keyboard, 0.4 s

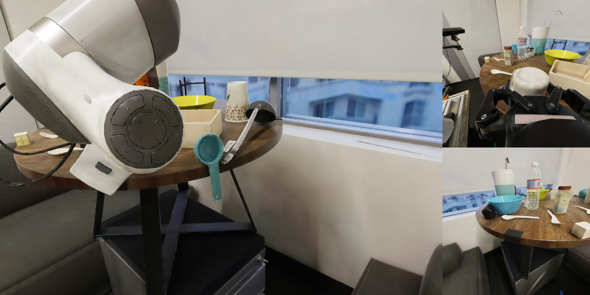R -212 158 521, -42 27 87, 90 2 44, 89. Camera 226, -2 36 93, 100 5 0

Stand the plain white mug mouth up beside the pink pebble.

> a2 f7 w4 i10 j5
